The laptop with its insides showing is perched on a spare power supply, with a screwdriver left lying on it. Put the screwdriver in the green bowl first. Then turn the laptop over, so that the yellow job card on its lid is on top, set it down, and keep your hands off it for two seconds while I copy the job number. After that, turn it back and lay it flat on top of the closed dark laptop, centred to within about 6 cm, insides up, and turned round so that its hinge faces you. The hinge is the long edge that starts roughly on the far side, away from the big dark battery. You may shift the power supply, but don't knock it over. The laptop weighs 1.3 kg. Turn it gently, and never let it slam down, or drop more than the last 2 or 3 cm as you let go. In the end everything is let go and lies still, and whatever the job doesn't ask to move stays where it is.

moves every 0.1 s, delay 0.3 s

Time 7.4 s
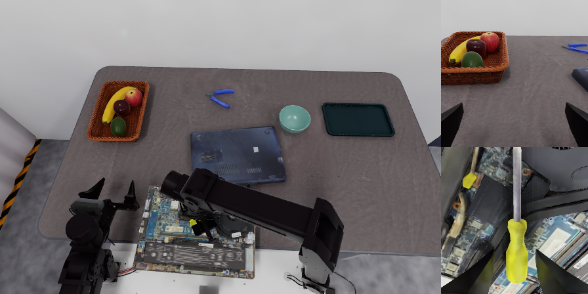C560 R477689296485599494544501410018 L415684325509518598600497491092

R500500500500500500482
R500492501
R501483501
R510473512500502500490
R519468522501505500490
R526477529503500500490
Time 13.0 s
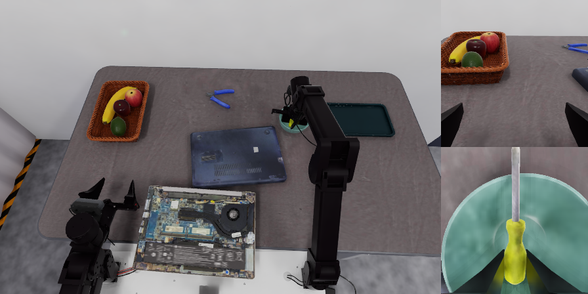C560 R563707396506596527598500479018 L415684325509518598600497491092

R501499504
R501499504
R501500503
R501500502
hold
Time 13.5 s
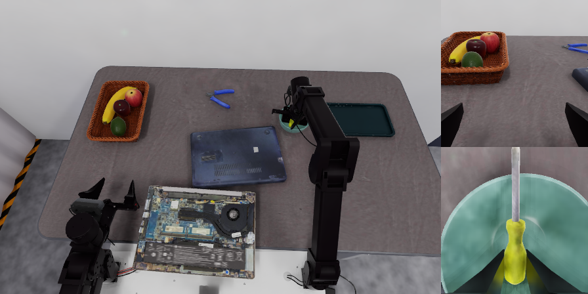C560 R563708396506596528598500479018 L415684325509518598600497491092

hold
hold
R500498500500500500534 L500500500500500500460
R500496500500500500534 L500500500500500500460
R500487500500500500527 L500500500500500500460
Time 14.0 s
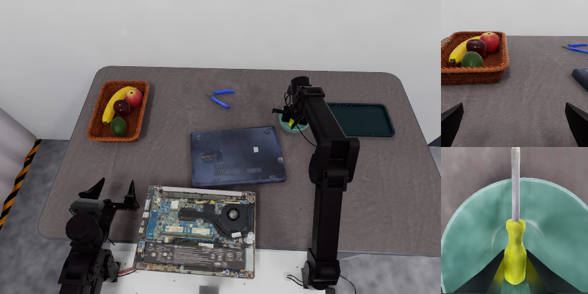C560 R563708397506595529598500479018 L415684325509518598600497491092

R500479500500500500508 L500500500500500500460
R497470497 L503500500499501499460
R494465493499499500500 L506499500498502497469
R493465492 L506499500498502496486
R483474485499496500500 L509500499495503494500
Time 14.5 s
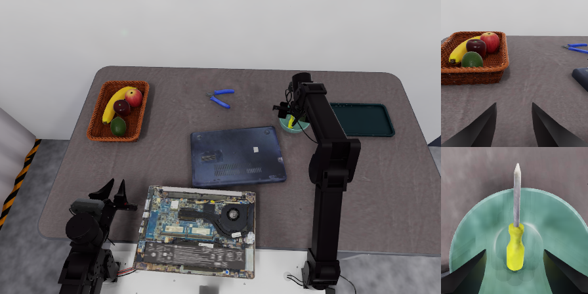C560 R563701397506595530598500479051 L416684325510518598600497491014

R473484478499494500500 L514500499493505492500
R467489475499493500500 L518500498492506491500
R478492486501495501500 L512501499495504494500
R482494489498492504500 L516501498492505491500
R481496486494488507500 L524499497489507488500
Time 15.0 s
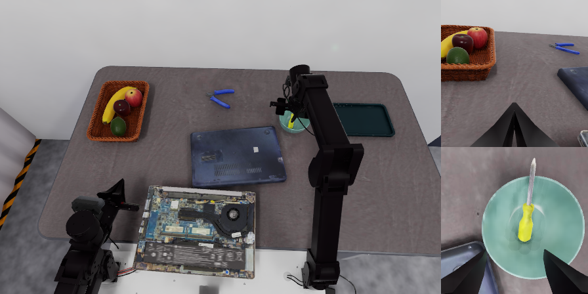C560 R556692391505596528599500484051 L420683324517522596598488485000

R474497480491483509500 L531498495486509486500
R472498478490482510500 L530499493484508486500
R470499477490481511500 L529500491483507487500
R470500477490481512500 L530500490482507488500
R470500477491482512500 L530500487481506489500
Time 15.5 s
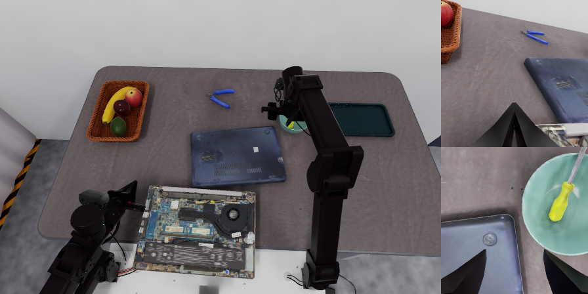C560 R545689384491597521600509503051 L433681322536533587591467475000

R470499476492482513500 L530500485481506489500
R470498476492482514500 L529501482480505491500
R470498476492482515500 L528502481479505492500
R469498475492483515500 L527501478478504494500
R468497475493483516500 L527502476478504495500
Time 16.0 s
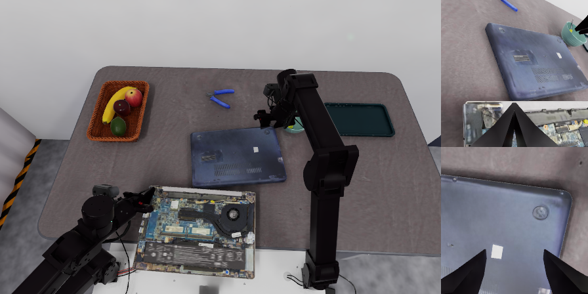C560 R532689375470595504592528527051 L448679314554548569580445476000

R468496475494484517500 L526502472478503497500
R469496475494485518500 L524503471478503499500
R479497482495490513500 L513503482485501500500
R479497483495491513500 L511504481485500502500
R475498480495489514500 L515503472483502503500
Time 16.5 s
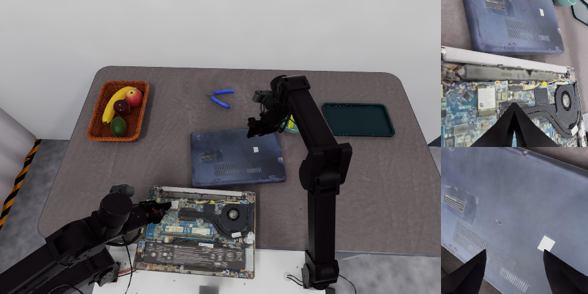C560 R520689366450585486574551544051 L461678301564563544574433489000

R479498482495491512500 L512503478486501503500
R478497481495491513500 L508504477486499504500
R476497480496491516500 L510504470484500506500
R479497482496492514500 L508504474487500505500
R478497483496492514500 L505505474487499507500
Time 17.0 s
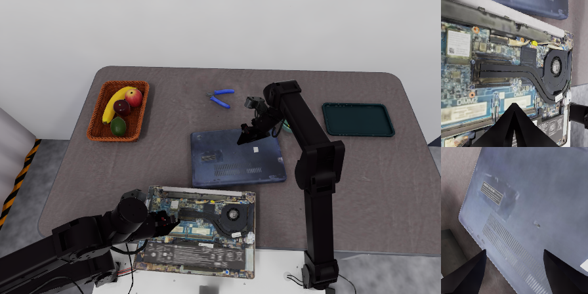C560 R511690360440576475558563551051 L467678290563572527575434502000

R475496481496492516500 L505505469486499509500
R478497481496493515500 L504505472488499509500
R478498482496494515500 L499507471489498510500
R477497483497494516500 L497507468489498512500
R477498483497494516500 L497508469490498512500
